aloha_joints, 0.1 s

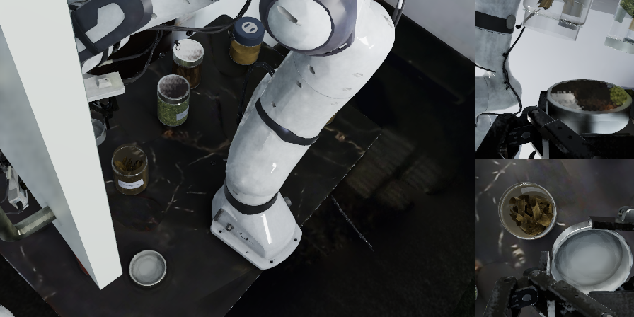R joints 28 -13 0 -152 15 127 31, 297 -100 163, -27 10 -96, 28 96 2, 88. L joints -1 30 -20 -136 -84 99 145, 299 -106 160, -38 -93 0, 89 -36 -29, 77. Camera -227 121 1004, 29 -44 -85, -67 -73 15
[-0.026, 0.521, -0.354, -2.372, -1.470, 1.721, 2.526, 0.87, 0.483, -0.223, -0.003, -2.654, 0.261, 2.220, 0.543, 1.00]

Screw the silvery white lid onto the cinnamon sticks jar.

[-0.025, 0.523, -0.357, -2.371, -1.470, 1.721, 2.524, 0.42, 0.458, -0.282, -0.022, -2.618, 0.225, 2.120, 0.542, 1.00]
